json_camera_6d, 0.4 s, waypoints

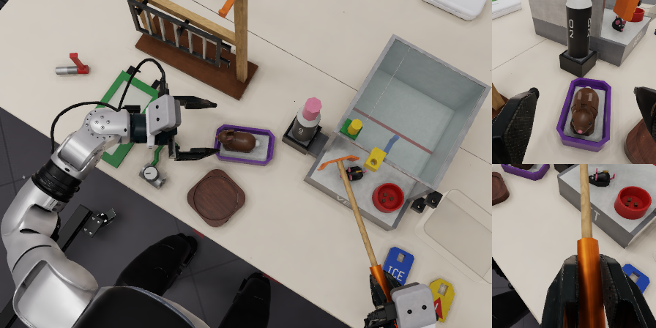R 206 177 701, -23 -64 74, 96 -26 7, 17. L -59 -62 781, 96 -3 27, 10 97 -23, 77. Camera 849, 0 -24 -97
{"right": {"position": [0.206, 0.177, 0.701], "rotation": [-0.146, -0.726, -0.672, 0.963, -0.259, 0.070], "gripper": 0.017}, "left": {"position": [-0.059, -0.062, 0.781], "rotation": [0.256, -0.250, -0.934, 0.097, 0.968, -0.232], "gripper": 0.077}}

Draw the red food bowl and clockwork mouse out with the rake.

{"right": {"position": [0.202, 0.191, 0.722], "rotation": [-0.319, -0.646, -0.693, 0.828, -0.546, 0.128], "gripper": 0.000}, "left": {"position": [-0.059, -0.062, 0.781], "rotation": [0.256, -0.250, -0.934, 0.096, 0.968, -0.233], "gripper": 0.076}}
